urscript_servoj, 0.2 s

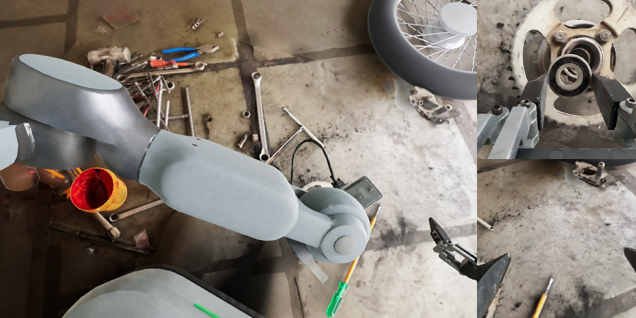R joints -96 58 39 107 24 -19 -16, 408 -318 216, 78 23 -59, 28 -96 -1, 101. L joints 24 -73 62 -91 -97 30 -60, 343 -91 100, 29 -18 -94, -50 -86 1, 39. Camera 192 64 704, 27 14 -95, 45 -89 0
servoj([-1.6691, 1.0186, 0.6820, 1.8614, 0.4239, -0.3354, -0.2841]) # right
rq_move(0) # right
servoj([0.4117, -1.2786, 1.0801, -1.5853, -1.6934, 0.5152, -1.0540]) # left
rq_move(156) # left

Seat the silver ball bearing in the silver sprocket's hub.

servoj([0.3781, -1.3170, 1.1145, -1.5502, -1.7191, 0.4923, -1.0604]) # left
rq_move(255) # left
